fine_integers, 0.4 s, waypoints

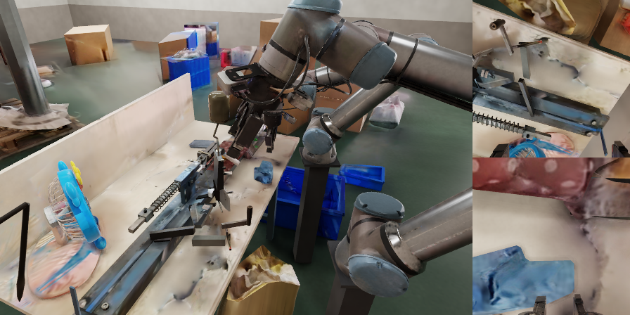R 235 -232 79, 1 7 -100, -29 -96 -7, 26. L 376 361 414, 47 -1 -88, 0 100 -1, 87. Camera 350 918 717, 2 -86 -51, -100 -3 1
23457,-23247,7863,-30383,4439,41,2572,37612,36111,41450,-95,26511,-159,8731

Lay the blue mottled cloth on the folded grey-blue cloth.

24650,-25022,3667,-30370,4529,-141,2588,37613,36110,41452,-94,26510,-159,8735
